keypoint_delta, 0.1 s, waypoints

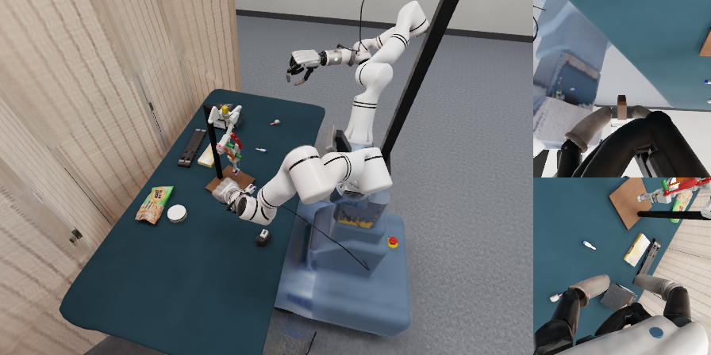R 102 656 1054, -52 82 -25, -77 -57 -28, 28, tips 14 94 120, 4 122 150, -8 77 94, -25 82 78, -43 76 77. L -84 835 618, 63 64 44, -67 17 72, 19, tips 18 96 114, 44 113 140, 34 76 79, 51 74 70, 61 81 51. Camera 1053, 0 76 64, 100 0 0

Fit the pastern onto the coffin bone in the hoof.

R495473481504505503497496491t500501499i500499500l500500500 L502475511527492474499498498t500500500m500500500
